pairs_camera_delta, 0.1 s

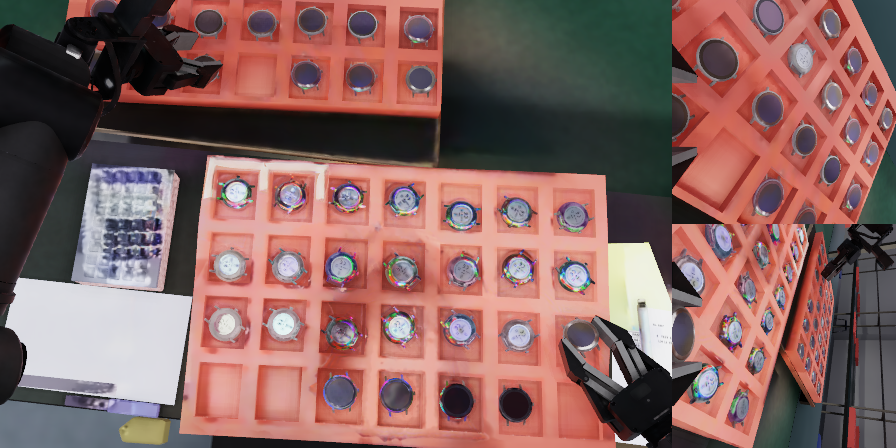R 306 142 822, -52 -71 47, 84 -53 13, 42. L -186 -230 912, 53 -23 82, 62 76 -19, 49. Camera 948, 0 -24 -97

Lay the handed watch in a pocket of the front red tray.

R: position x=+3 y=+3 z=+6 rotation rx=-0.1 ry=+0.0 rz=+0.1 grip=-14 | L: position x=+0 y=+5 z=+11 rotation rx=-0.3 ry=-0.1 rz=-0.1 grip=-1
